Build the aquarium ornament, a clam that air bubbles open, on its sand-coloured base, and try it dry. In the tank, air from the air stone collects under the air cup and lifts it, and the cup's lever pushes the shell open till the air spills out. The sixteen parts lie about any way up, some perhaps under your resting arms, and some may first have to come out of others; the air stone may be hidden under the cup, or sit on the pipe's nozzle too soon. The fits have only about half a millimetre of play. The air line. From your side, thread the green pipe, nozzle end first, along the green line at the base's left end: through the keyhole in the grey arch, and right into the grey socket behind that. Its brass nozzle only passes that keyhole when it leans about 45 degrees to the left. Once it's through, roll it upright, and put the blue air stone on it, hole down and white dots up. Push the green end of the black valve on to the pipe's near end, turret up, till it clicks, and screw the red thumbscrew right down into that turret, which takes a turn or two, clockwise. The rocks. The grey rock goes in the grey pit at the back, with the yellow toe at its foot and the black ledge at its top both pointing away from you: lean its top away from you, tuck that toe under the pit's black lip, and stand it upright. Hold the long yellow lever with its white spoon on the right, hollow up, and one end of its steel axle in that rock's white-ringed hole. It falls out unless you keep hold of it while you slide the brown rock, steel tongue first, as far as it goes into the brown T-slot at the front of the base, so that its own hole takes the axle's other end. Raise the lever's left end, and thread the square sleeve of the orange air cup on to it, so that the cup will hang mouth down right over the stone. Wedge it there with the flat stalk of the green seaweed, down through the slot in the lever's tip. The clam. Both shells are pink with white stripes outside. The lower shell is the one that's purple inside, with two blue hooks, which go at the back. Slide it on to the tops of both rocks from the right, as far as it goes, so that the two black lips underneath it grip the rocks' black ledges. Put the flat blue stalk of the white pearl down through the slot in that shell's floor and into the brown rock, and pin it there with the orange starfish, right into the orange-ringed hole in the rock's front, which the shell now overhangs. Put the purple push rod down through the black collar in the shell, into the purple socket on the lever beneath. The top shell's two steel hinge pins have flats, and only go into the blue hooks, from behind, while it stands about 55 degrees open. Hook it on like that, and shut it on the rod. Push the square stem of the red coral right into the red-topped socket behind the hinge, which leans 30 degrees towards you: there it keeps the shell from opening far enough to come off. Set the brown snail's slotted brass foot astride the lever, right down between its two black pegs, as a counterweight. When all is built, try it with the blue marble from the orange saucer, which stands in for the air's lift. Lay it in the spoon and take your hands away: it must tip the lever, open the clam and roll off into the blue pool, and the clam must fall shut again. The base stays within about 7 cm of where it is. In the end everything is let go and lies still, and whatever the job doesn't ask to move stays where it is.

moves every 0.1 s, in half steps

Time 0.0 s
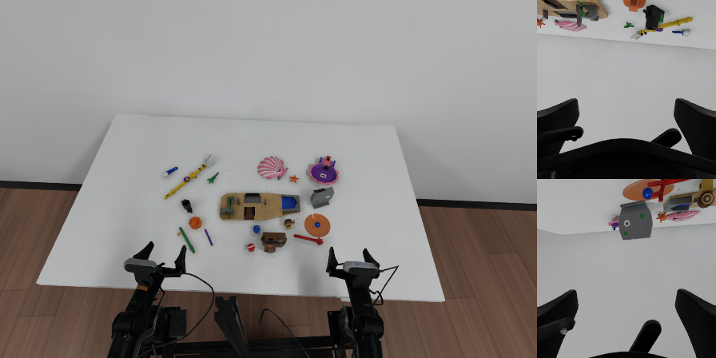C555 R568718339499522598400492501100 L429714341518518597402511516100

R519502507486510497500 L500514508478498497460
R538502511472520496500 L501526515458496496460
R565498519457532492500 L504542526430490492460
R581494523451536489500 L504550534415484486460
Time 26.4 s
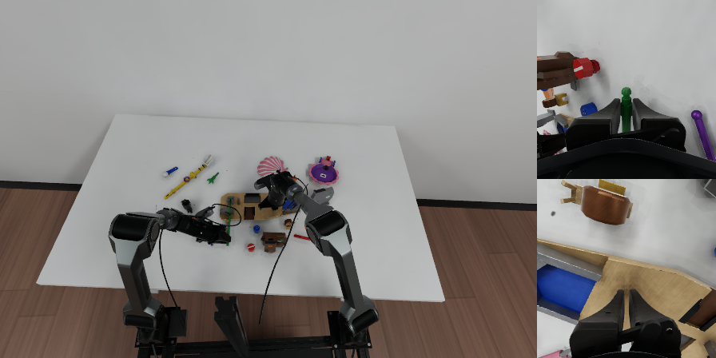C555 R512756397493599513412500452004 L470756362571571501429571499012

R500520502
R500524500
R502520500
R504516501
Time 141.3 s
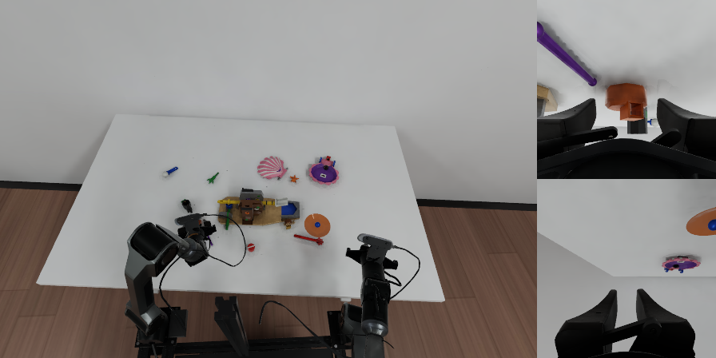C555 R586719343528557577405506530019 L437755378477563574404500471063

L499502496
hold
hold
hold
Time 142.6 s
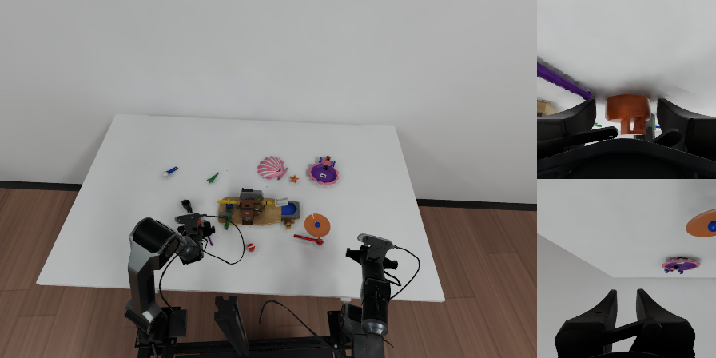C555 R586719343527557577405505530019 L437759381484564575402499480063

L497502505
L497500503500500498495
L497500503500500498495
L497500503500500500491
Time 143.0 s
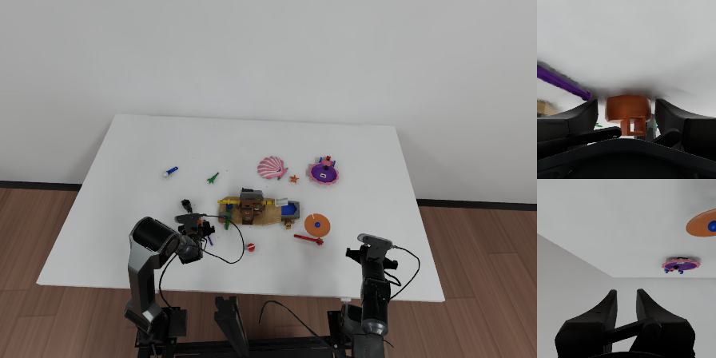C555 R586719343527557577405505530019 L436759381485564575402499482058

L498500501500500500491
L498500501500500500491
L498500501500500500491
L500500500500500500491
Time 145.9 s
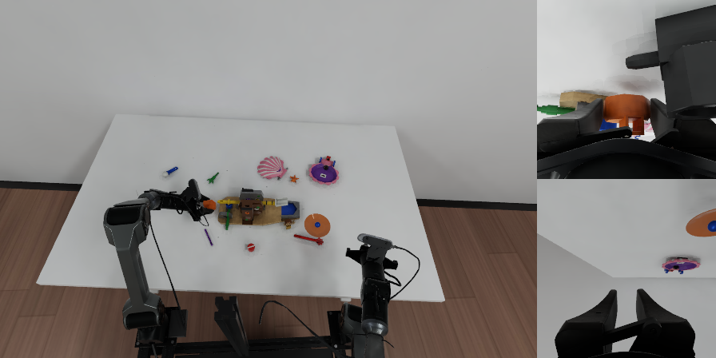C555 R586719343527557577405505530019 L450755398569567527463500593048

L515482506504506493500
L515482506504504493500
L516482504504504493500
L512486503503504495500
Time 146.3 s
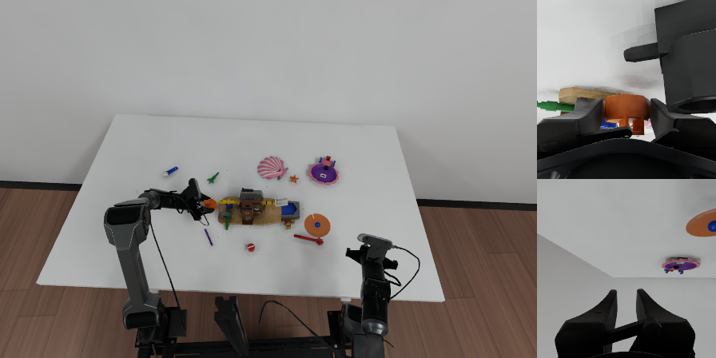C555 R586719343527557577405505530019 L451754399571565527464501593048

L510490502
L504494501
hold
hold
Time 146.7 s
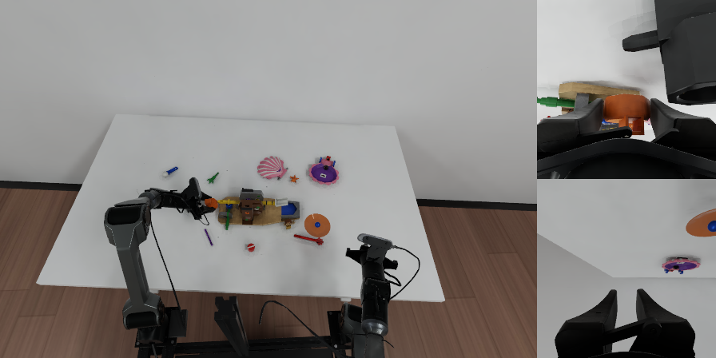C555 R586719343527557577405505530019 L451753399572564527465500594048

hold
L500498500500502502500
L500498500498504501500
L508498500
L519498498
L526502496
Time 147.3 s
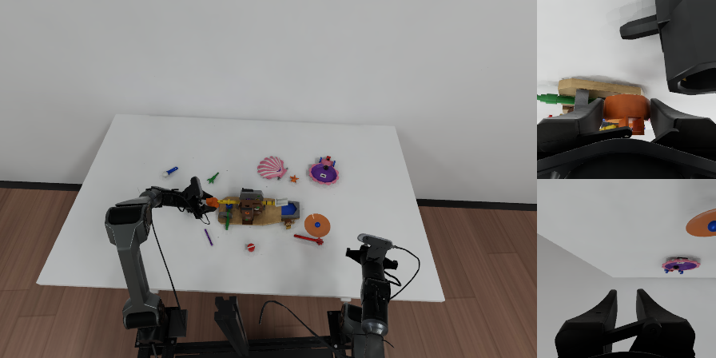C555 R586719343527557577405505530019 L453752399572564525467500594048

L528502496
L516492500500498508500
L507484504501496515500
L499476504500496518500
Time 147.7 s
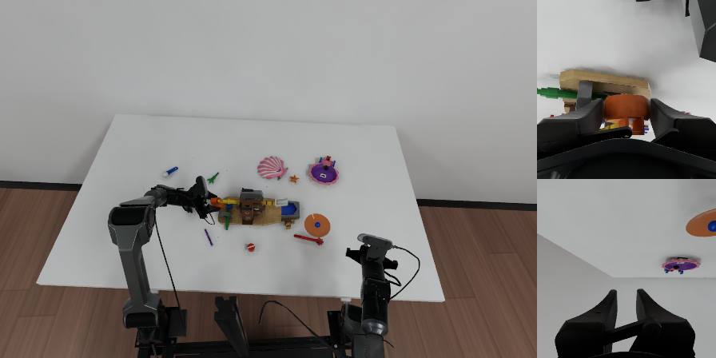C555 R586719343527557577405505530019 L457751399571567524468499595048

L496474501501496523500
L493472503501496523500
L495470505502496525500
L492468506503496523500
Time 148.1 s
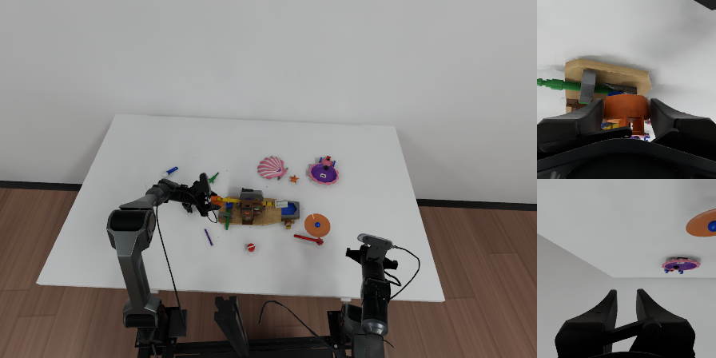C555 R586719343527557577405505530019 L457747398564573524468497595048

L492468508503496523500
L498480508504496517500
L504492507504496511500
L508498508503496507500
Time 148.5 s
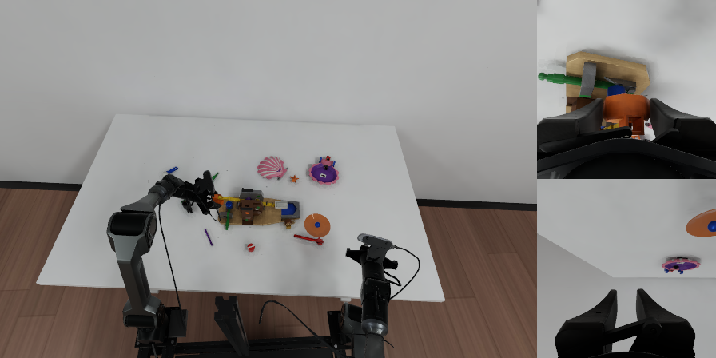C555 R586719343527557577405505530019 L458744398557578524469494595048

L508500508
L508500508
L510500509
L504500509
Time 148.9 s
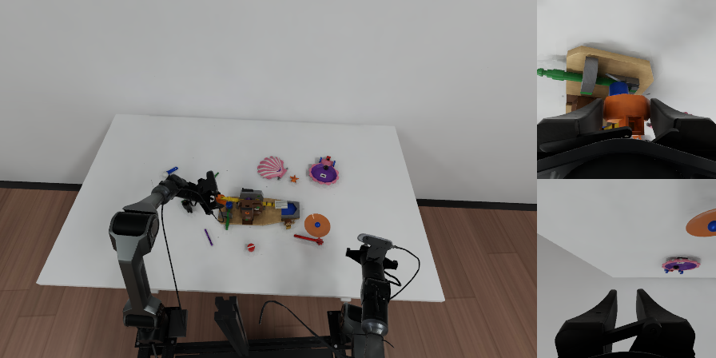C555 R586719343527557577405505530019 L461744398556579524469494595048

L500500508
L496500509
L494500509
L494500509
L494500509
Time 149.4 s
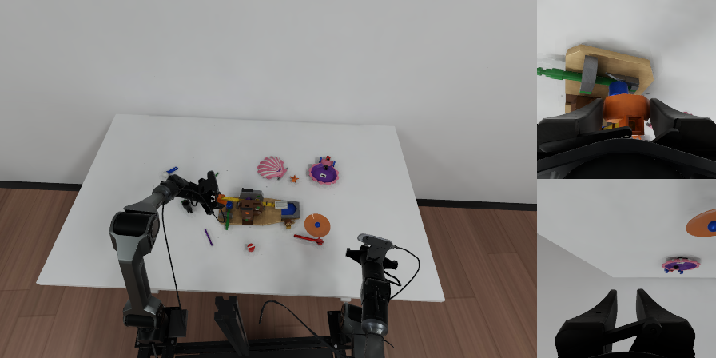C555 R586719344527557577405505530019 L461744398556579525468493595048

L494500507
L497500505
L497498503
hold
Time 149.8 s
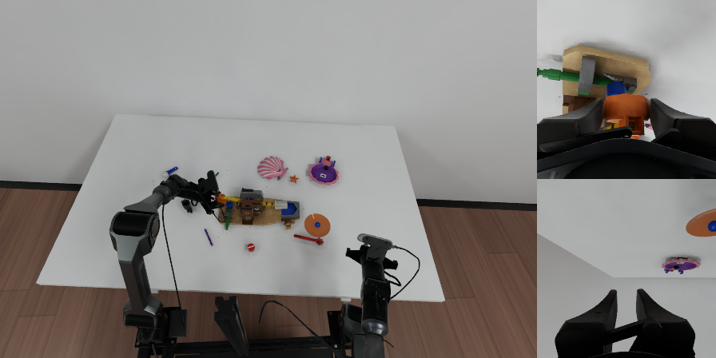C555 R586719343527557577405505530019 L461744399555579525468492594048

hold
L510500502
L520504503502502499500
L527504500
L531506497
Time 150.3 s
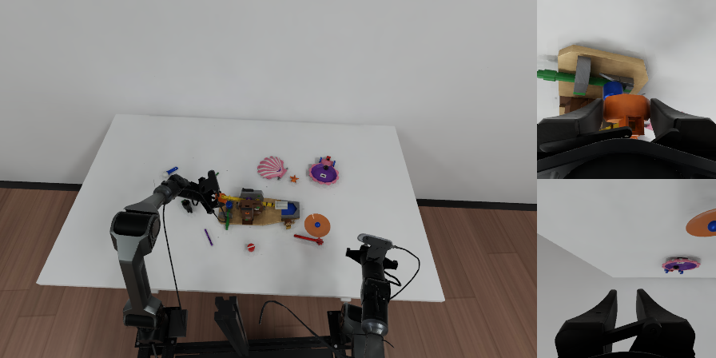C555 R586719343527557577405505530019 L461744400554580527468490594048

L536508494
L541508493
L545508492495502495500
L547508491495502495500
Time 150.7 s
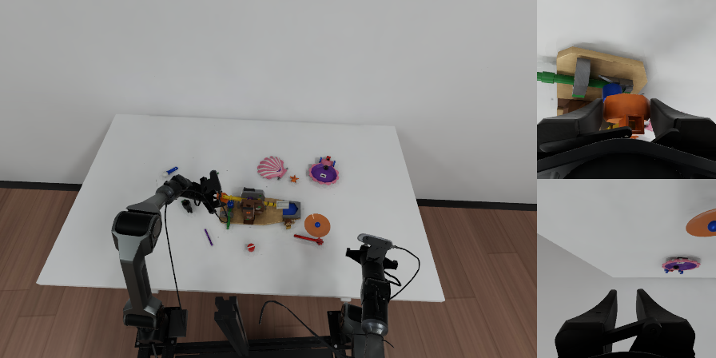C555 R586719343527557577405505530019 L463745400553580528467489594048

L546506488495502495500
L542504489495504495500
L536504488495504495500
L532504487495504495500
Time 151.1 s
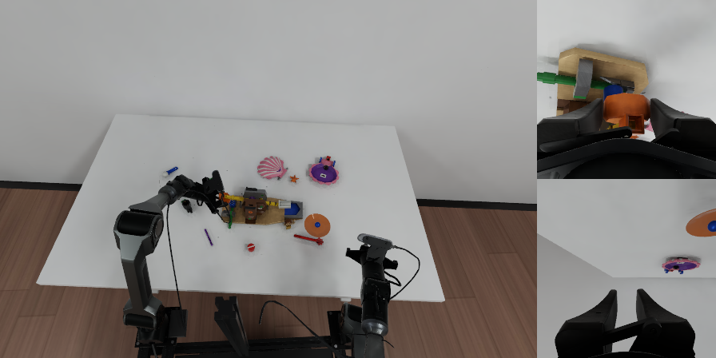C555 R586719344527557577405505530019 L464745401553580528466489594048

L532502487495504495500
L532502487495504495500
L532502487495504495500
L532502487495504495500
L530502486495504495500
L521500490495506495500
L508496494495508495500
L501492496495508495500
L494490499497508495500
L492494500497506495500
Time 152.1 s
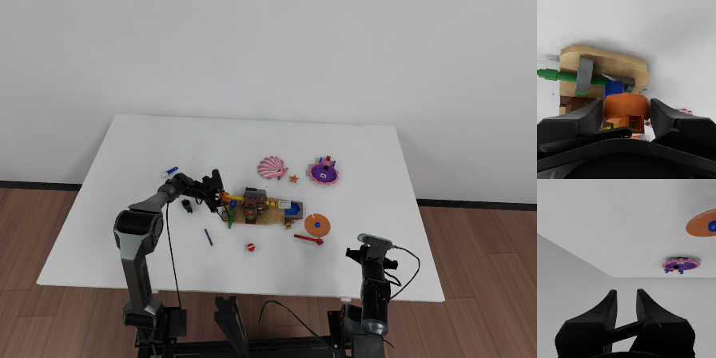C555 R586719344527557577405505530019 L465744401555579526469491595048

L501498496
L507500496
L509502496
L511502498
L513504499
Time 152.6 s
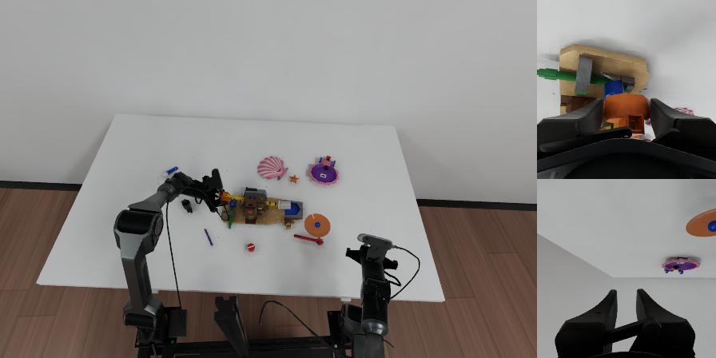C555 R586719344527557577405505530019 L465744401555579525470491595048

L517504498
L517504496
L517504496
L517504496
L517504496
L515504495
L515504495
L515504495
L515502495
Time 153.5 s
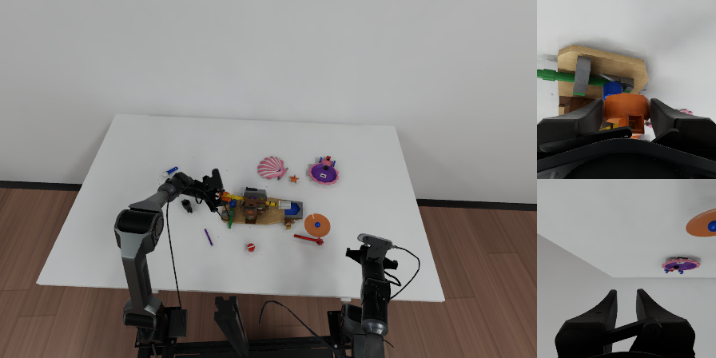C555 R586719344527557577405505530019 L465745401555579525469491595048

L515500495
L516500493
L510498494
L503496495
L499496496
L495494497
L493494496
L495494497
L495496497
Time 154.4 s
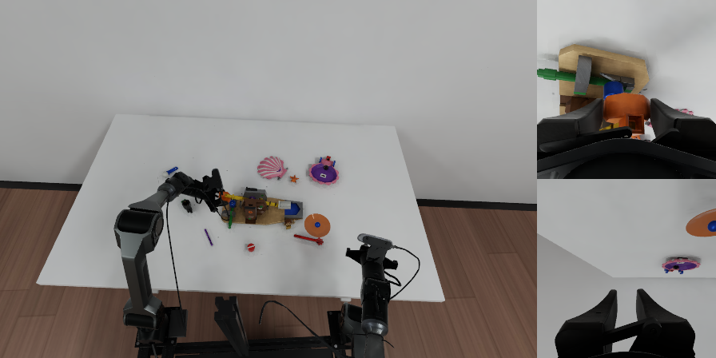C555 R586719344527557577405505530019 L465744401556579525470492595048

L494496499
L494496499
L494496499
L494496499
L497496497
hold
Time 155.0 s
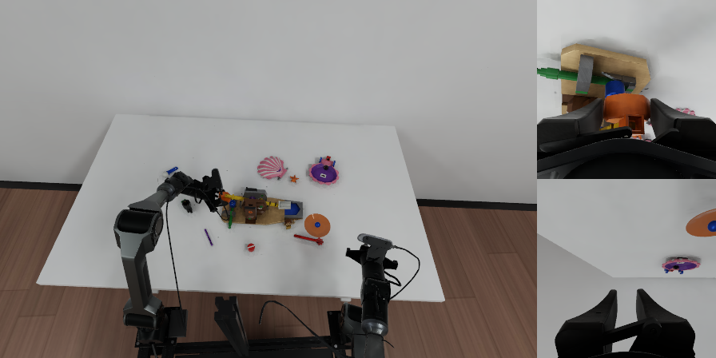C555 R586719344527557577405505530019 L465744401556579524470493595048

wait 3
L508502502
L518504502
L527506500
L531506501
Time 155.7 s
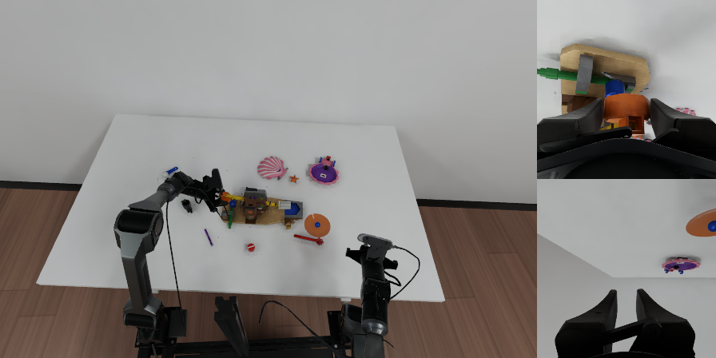C555 R586719344527557577405505530019 L465744401556579524471492595048

L535508500
L538510497
L542510496
L545510494
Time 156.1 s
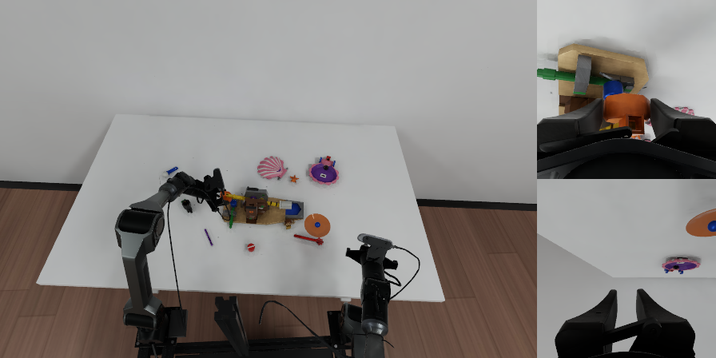C555 R586719344527557577405505530019 L466744402555579526470490595048

L547512493
L547512493
L541510491
L537510490
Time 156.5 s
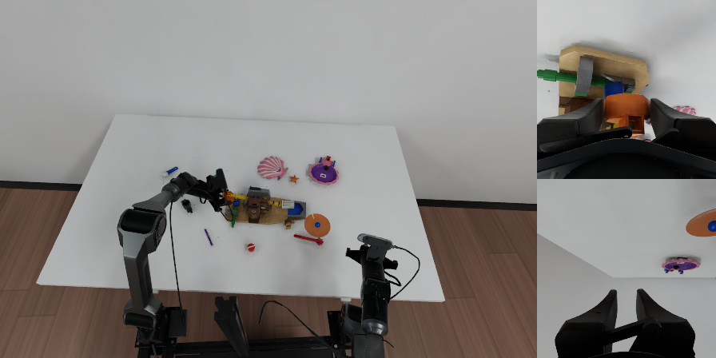C555 R586719344527557577405505530019 L468745402555579526470490595048

L533510489
L531508491
L531508489
L531508489
L531508491
L531508491
L525506489496506499500
L517502490494512499500
L510500492494514499500
L504498493494514499500
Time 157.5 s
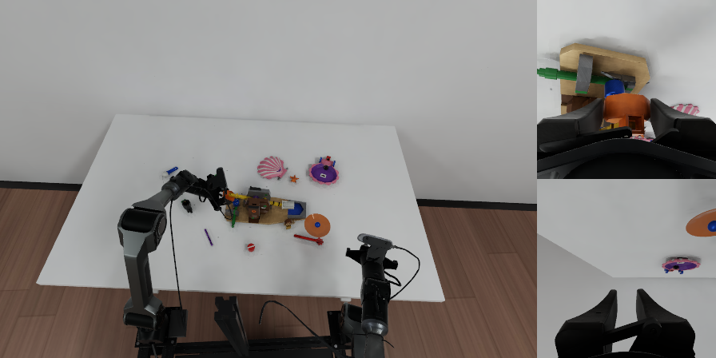C555 R586719344527557577405505530019 L468744402557579523473491596048

L499502494496512499500
L506504493496508499500
L512508495
L514510495
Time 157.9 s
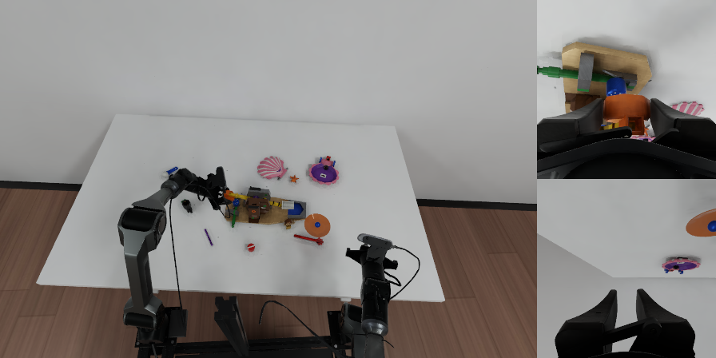C555 R586719344527557577405505530019 L468743402558579521476492597048

L517512496500500502500
L524512495
L522512495
L518512494
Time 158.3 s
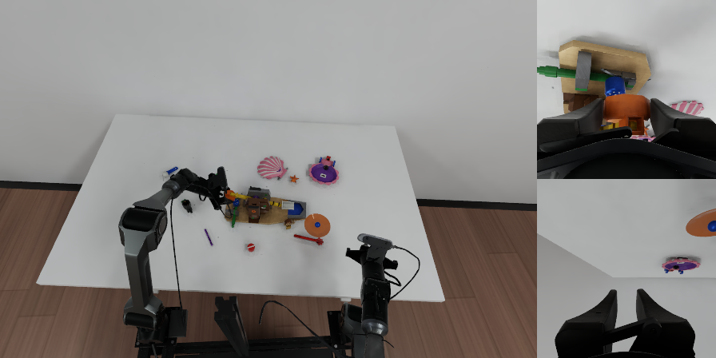C555 R586719344527557577405505530019 L469744402558579522476491597048

L516512492
L516512492
L516512493
L516512492
L516510492
L514510493
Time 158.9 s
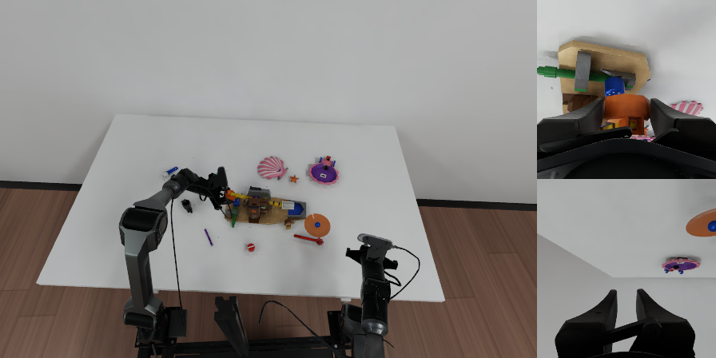C555 R586719344527557577405505530019 L469744403557579522476491597048

L514510493
L514510491
L514508491
L512508491
L506506491496504499500
L500506492494508499500
L494504490494510501500
L490502491496512501500
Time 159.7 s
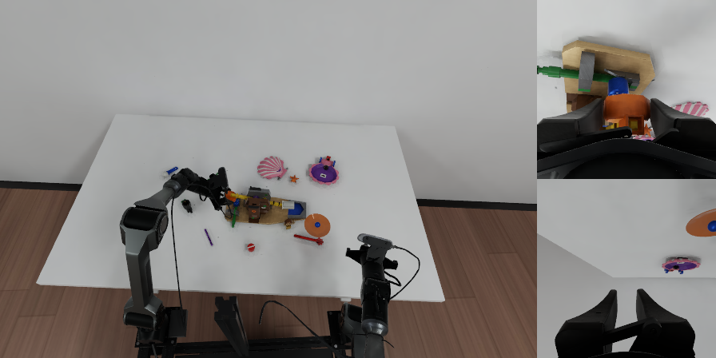C555 R586719344527557577405505530019 L470744402558579519478493597048

L491500496498514501500
L495502497498516501500
L500502498498512501500
L505504497498508501500
